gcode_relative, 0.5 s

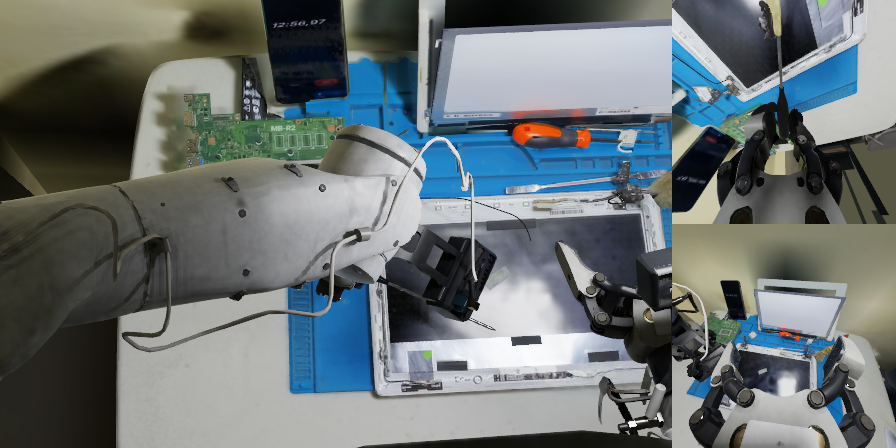R 354 -244 217, 96 13 -25, 13 -99 -2, 120. L 369 -13 62, 0 1 -100, -86 50 1, 14. Camera 188 15 1057, 22 -2 -98, -9 -100 0

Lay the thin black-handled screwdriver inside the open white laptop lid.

T2 G91 G1 X-8.2 Y-80.1 Z-25.8 A0.1 B-0.1 C13.0 S0.0
